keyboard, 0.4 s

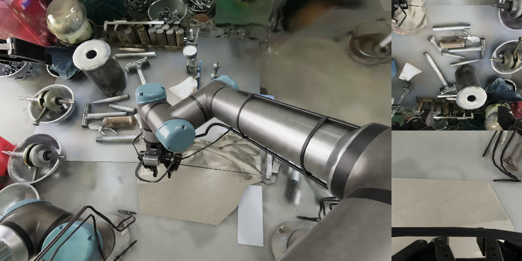R -133 695 137, -3 88 -47, -100 1 8, 43. L -362 327 306, 1 86 51, -100 0 4, 88. Camera 756, -3 92 39, 100 3 0

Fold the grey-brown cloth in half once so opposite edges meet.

R> f1 s1
